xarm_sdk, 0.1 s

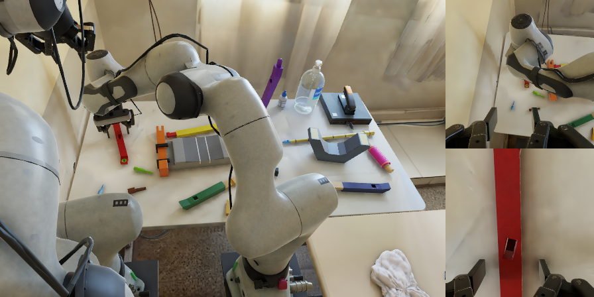R 596 237 13, 0 0 -100, -25 97 0, 70. L 312 223 530, 42 4 -90, 9 -100 0, 48. Camera -317 -1 922, 66 -13 -74, -12 -99 7
right.set_servo_cartesian([595.9, 236.9, 12.9, 179.9, -0.1, -165.6])
right.set_gripper_position(674)
left.set_servo_cartesian([312.2, 222.8, 530.4, -180.0, -25.2, 5.1])
left.set_gripper_position(460)

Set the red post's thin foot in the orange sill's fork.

right.set_servo_cartesian([595.4, 235.7, 14.9, 180.0, -0.1, -165.2])
right.set_gripper_position(280)
left.set_servo_cartesian([312.2, 222.7, 530.5, -179.9, -25.2, 5.1])
left.set_gripper_position(462)
